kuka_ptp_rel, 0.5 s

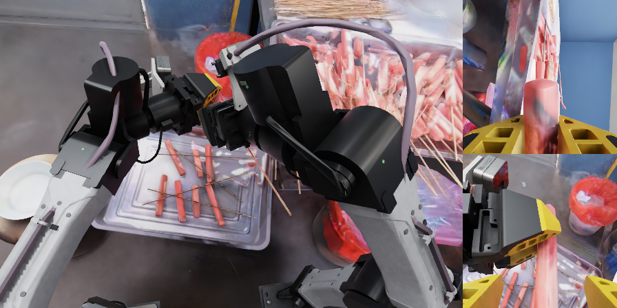R joints 41 84 126 -79 17 12, 278 -55 634, 76 28 -58, 34 -94 0, 59. L joints -25 81 84 -17 35 -81, 344 -37 594, 48 -86 -19, 7 -17 98, 18. Camera -3 4 996, 47 -12 -87, -14 -99 6

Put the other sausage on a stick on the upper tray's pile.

R: GRIP(59.6)
L: PTP_REL {A1 0.04, A2 -0.04, A3 -0.28, A4 0.22, A5 0.01, A6 0.03}
L: GRIP(15.3)
